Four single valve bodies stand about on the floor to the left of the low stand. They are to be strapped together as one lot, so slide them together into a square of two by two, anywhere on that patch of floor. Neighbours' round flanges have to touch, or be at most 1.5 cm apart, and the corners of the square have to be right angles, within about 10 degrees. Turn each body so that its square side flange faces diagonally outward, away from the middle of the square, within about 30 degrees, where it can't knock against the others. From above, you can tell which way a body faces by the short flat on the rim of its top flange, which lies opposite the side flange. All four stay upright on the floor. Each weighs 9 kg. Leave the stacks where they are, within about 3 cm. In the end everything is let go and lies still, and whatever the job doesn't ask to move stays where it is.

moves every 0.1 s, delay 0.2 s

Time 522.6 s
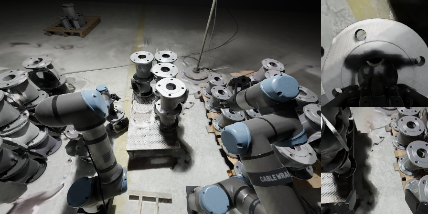C550 R589625353500587549600502497087 L406733417500600500593500462024

L499501482499486500500
L500501482499486500500
L500501482499485500500
L500501482499485500500
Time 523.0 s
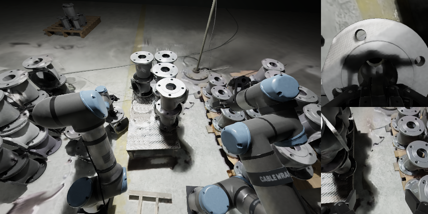C550 R589625353500587549600502497087 L406733413500600500596500473024

L500500482500485500500
L501500482500485500500
L501500482500486500500
L501501482499486500500
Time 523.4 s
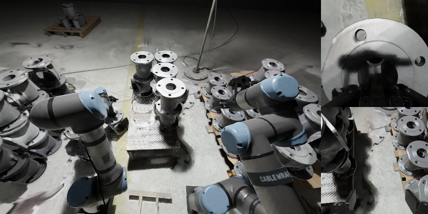C550 R589625353500587549600502497087 L405734410500600500599500485024

L501501482499486500500
L502501482499485499500
L502501482499485499500
L502501482499485499500
